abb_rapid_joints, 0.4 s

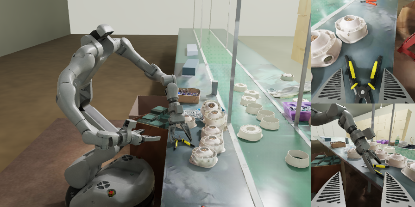R joints -52 -70 -31 -68 64 33 69, 443 -283 92, 41 87 -26, 90 -43 0, 118. L joints 3 14 60 -82 -43 57 -4, 592 -163 21, 36 -53 -77, -82 -57 0, 111. Camera 970 -1673 824, -32 88 -34, 94 34 0
T_ROB_R: MoveAbsJ [-52.3,-70.1,-30.9,-67.9,63.7,33.2,68.7], vmax, fine, tool0;
T_ROB_R: g_MoveTo 117.7;
T_ROB_L: MoveAbsJ [3.3,14.3,59.6,-81.7,-43.0,57.3,-3.9], vmax, fine, tool0;
T_ROB_L: g_MoveTo 110.5;

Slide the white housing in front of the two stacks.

T_ROB_R: g_MoveTo 118.7;
T_ROB_L: MoveAbsJ [4.4,16.5,58.2,-86.0,-43.9,58.5,-2.9], vmax, fine, tool0;
T_ROB_L: g_MoveTo 111.9;
